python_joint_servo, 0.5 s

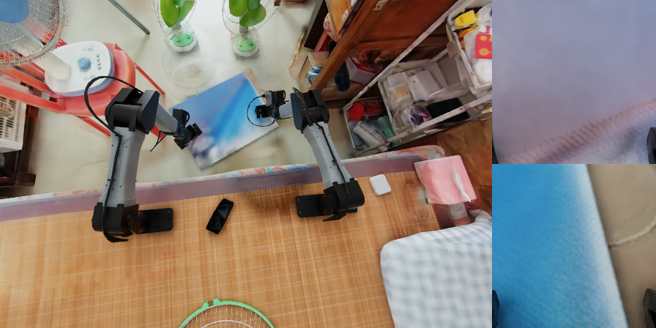R joints 7 189 118 17 -11 0, 550 -200 22, 55 27 -79, 23 -96 -17, 98. L joints -9 173 86 9 4 -44, 398 219 24, 19 -11 -98, 54 -82 20, 97. Camera 42 -13 920, 20 -6 -98, -9 -100 4
right.servo_j([0.125, 3.294, 2.056, 0.295, -0.199, 0.008])
right.gripper.move(0.098)
left.servo_j([-0.165, 3.023, 1.509, 0.151, 0.077, -0.762])
left.gripper.move(0.097)

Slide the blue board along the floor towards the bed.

right.servo_j([0.168, 3.248, 1.998, 0.264, -0.211, 0.053])
left.servo_j([-0.195, 3.023, 1.537, 0.124, 0.076, -0.803])
left.gripper.move(0.098)
